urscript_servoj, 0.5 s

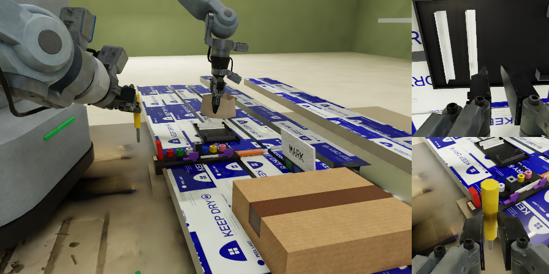R joints -73 17 -14 116 29 10 -22, 237 -85 277, 23 84 -49, 97 -26 0, 13. L joints -13 -35 87 -77 -142 43 -36, 418 370 152, -9 -4 -100, 20 -98 2, 14. Camera 379 -722 448, 1 94 -34, 100 -1 0
servoj([-1.2768, 0.2918, -0.2503, 2.0249, 0.5080, 0.1742, -0.3915]) # right
rq_move(223) # right
servoj([-0.2332, -0.6028, 1.5187, -1.3395, -2.4805, 0.7528, -0.6271]) # left
rq_move(220) # left

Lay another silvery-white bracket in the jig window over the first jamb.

rq_move(255) # right
servoj([-0.3192, -0.6116, 1.6635, -1.3080, -2.4722, 0.7517, -0.5253]) # left
rq_move(218) # left
